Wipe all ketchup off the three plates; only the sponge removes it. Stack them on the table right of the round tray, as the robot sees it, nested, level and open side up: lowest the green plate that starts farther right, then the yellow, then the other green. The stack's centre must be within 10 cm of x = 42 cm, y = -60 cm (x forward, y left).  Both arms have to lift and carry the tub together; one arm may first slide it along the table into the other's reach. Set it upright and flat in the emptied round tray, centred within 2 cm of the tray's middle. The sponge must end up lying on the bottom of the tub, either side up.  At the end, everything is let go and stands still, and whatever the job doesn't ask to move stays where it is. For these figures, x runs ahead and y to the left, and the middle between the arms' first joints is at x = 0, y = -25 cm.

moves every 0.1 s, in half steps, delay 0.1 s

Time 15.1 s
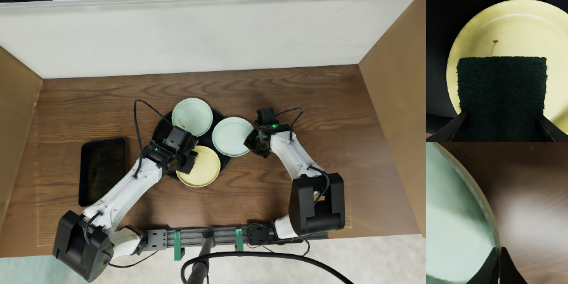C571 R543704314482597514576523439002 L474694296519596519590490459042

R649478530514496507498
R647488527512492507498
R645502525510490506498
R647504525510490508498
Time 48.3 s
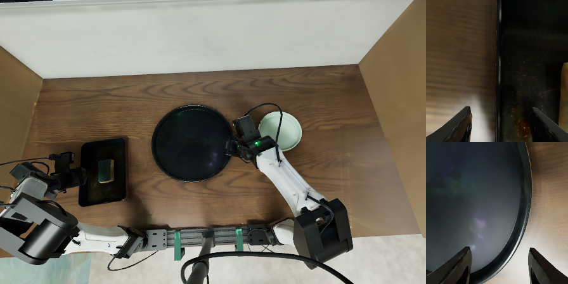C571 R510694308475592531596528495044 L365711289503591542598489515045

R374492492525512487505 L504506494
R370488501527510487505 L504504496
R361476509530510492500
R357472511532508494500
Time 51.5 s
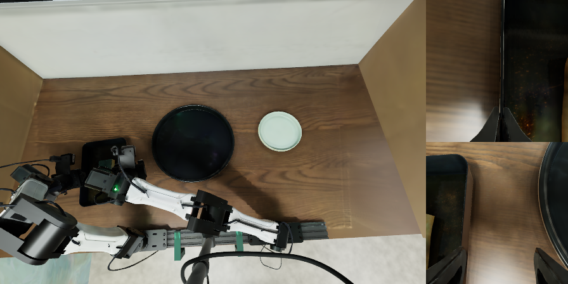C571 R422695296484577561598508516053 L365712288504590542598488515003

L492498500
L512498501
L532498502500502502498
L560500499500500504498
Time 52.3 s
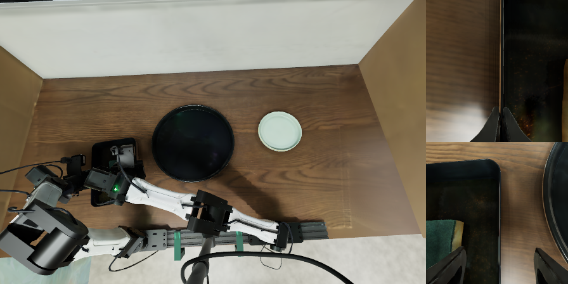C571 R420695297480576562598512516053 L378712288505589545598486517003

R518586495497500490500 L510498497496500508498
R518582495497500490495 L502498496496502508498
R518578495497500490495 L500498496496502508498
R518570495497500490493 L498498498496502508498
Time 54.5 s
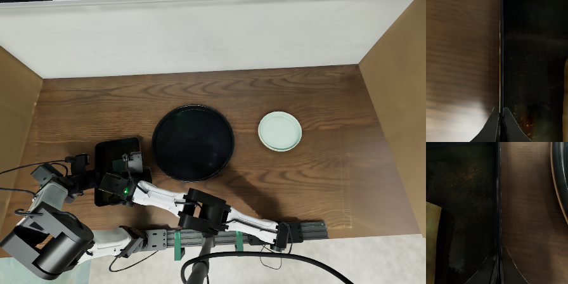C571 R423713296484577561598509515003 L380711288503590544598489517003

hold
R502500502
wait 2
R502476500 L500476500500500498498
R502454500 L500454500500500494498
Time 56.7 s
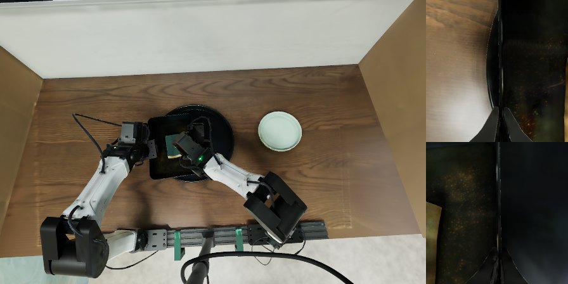C571 R485701321484580558599511512003 L442698313502592538599493513003

R593504553510496497497 L595516557510496491498
R562530539508496496497 L564542543508496490498
R529536521506496494497 L531548524505496490498
R509538512504494494498 L512550509500494492498
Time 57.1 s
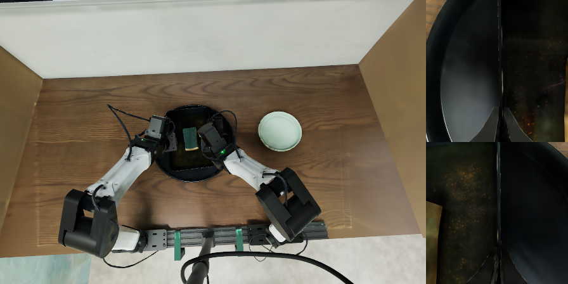C571 R497706327484578561599512511003 L454704321503590543599492510003

R502532504502494494498 L502544500498492492498
R502526506502494494498 L502536502498492492498
R502510508504494494498 L504522504500494492498
R502498508504494494498 L502510504500494492498
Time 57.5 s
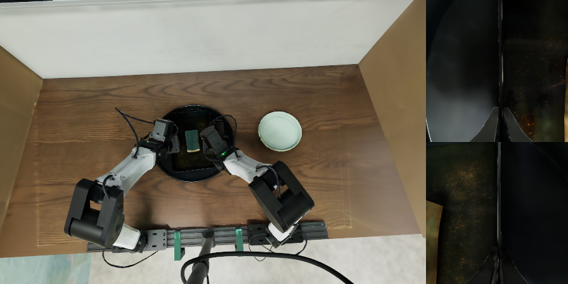C571 R497712327483578560599512511003 L454710321502591542599493511003

R502492508504494494498 L502504504501494490498
R502492508504494494498 L504502504501494490498
R502492508504494494498 L504502504500494492498
R502492508504494494498 L504502504500494492498
R502492508504496494498 L502502504500494492498
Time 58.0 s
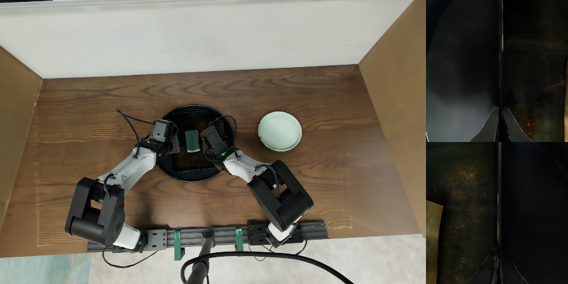C571 R498712327483578560599512512003 L454710321502591542599492511003

R500492506502496496498 L502500502500496492498
R500492506 L504500500498496494498
R500492506 L506498500
R498492506 L504496502
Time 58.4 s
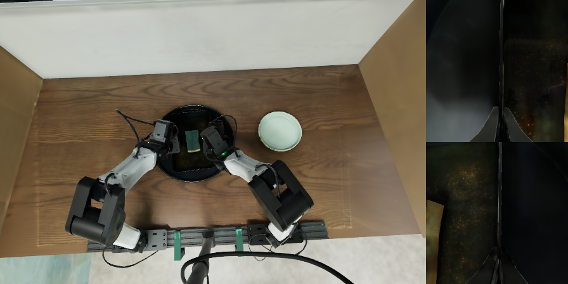C571 R498712327483578560598511513003 L455711321503591542599491513003

R498492506 L504496502
R498492506 L504496502
R498492506 L504496502
R498494504 L504494504
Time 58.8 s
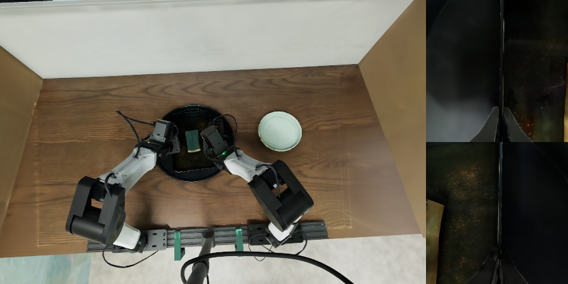C571 R498712327483579560598510514003 L455711321503591542599490514003

R498494504 L504494504
R500494504 L504494504
R500494504 L504494504
R500496504 L504496504
R500496504 L504496504
R500496504 L504496502
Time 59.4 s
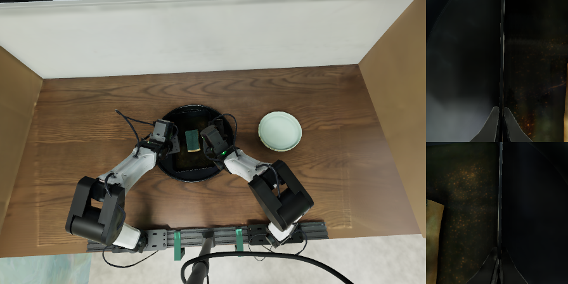C571 R498712327483578560598510514003 L455711321503591542599490514003

L504498502
L504498500
L504498500
L504498500
L504498500
L504500500
L504500500
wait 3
R502500500502502500528 L504500498500502498528
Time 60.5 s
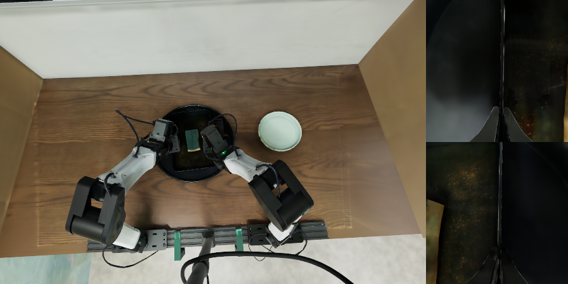C571 R498711328483578560598510514003 L455711321503591542599490514003

R502500500502502500528 L502498498500502498528
R498500498500502504531 L502500498500500498531
R490504492495500510515 L500504494498498498515
R488480491494500510507 L500478494498498498507
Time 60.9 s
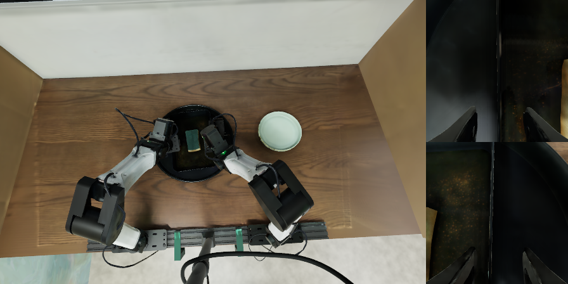C571 R500711329488577563599505514042 L455710322504590543599490512043

R489456489494500510500 L500454494
R497410488495500512500 L494408494
R501372488501500514500 L488370495508498494500
R521376473503498514500 L465372482512498495500
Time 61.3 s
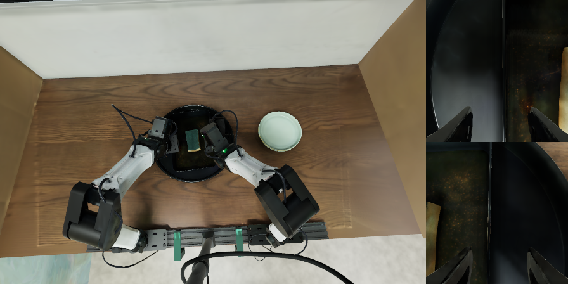C571 R501701327489579560599503513043 L454700318502593538599493512043

R544400460501498514500 L444396467512498495500
R548442458497498510500 L446436461506498496500
R542480458492498506500 L460462464
R522514465488496501500 L479494473
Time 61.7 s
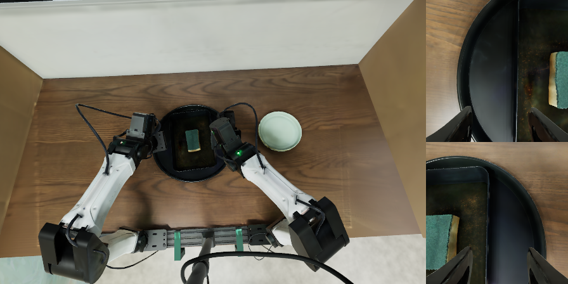C571 R508683324486574566599508512043 L446684315503589545599490514043

R511526473488496501500 L489508479
R505528478488496503500 L495512484
R505526478490496503500 L495514484
R505524480490496503500 L495514484
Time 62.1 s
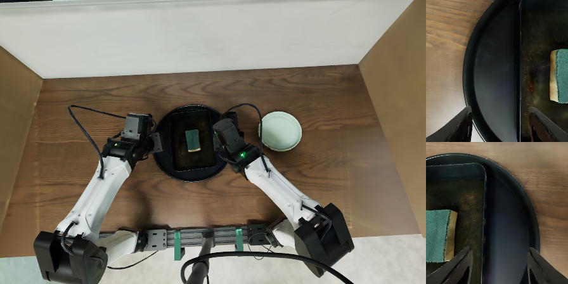C571 R509683322486575564599508513043 L445683314504589545599490512043

R503522480490498503500 L493514484
R501516486492498504500 L495512486
R501510490 L496506492
R500506494 L498502496
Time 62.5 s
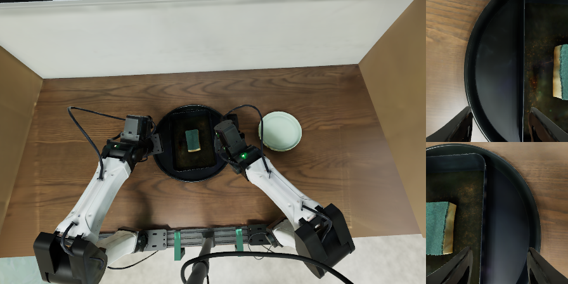C571 R509686320484577561599509514043 L444685312504590543599489513043

hold
hold
hold
hold
hold
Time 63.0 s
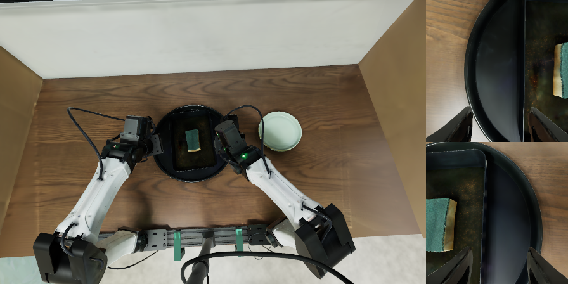C571 R509686320484578561598510514043 L444685312504590543599489513043

hold
hold
hold
hold
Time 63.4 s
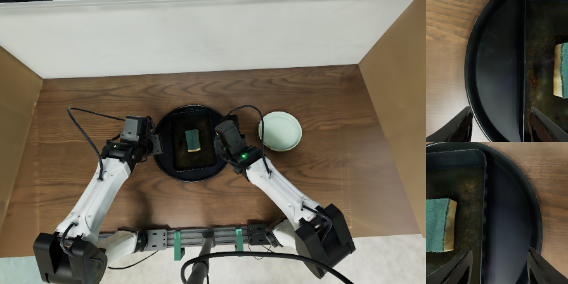C571 R509686320484578561599510514043 L444685312504590543599489513043

hold
hold
hold
hold
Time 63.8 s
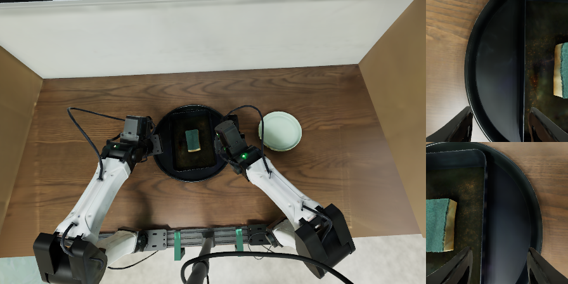C571 R509686320484578561599510514043 L444685312504590543599489513043

hold
hold
hold
hold
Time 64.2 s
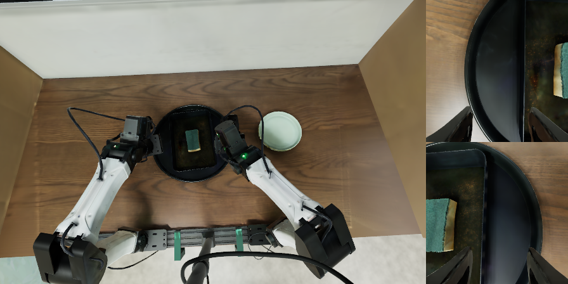C571 R509686320484578561599510514043 L444685312504590543599489513043

done
